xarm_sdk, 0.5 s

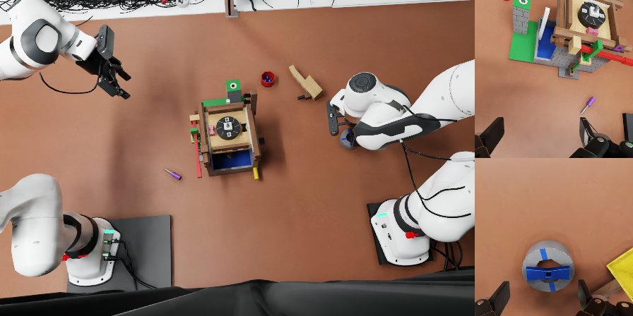R 314 -419 75, -1 -24 -97, 100 -6 0, 82. L 433 351 275, -20 -50 -84, -95 -10 28, 88. Camera -165 28 1171, 35 -1 -94, -6 -100 -1
right.set_servo_cartesian([314.2, -418.8, 74.9, 179.9, 13.7, 86.8])
right.set_gripper_position(788)
left.set_servo_cartesian([433.4, 350.9, 274.9, 161.3, -27.3, -75.0])
left.set_gripper_position(850)

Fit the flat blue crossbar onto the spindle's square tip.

right.set_servo_cartesian([317.7, -421.4, 75.7, 179.9, 14.6, 86.9])
right.set_gripper_position(785)
left.set_servo_cartesian([433.3, 350.7, 275.0, 161.2, -27.3, -75.0])
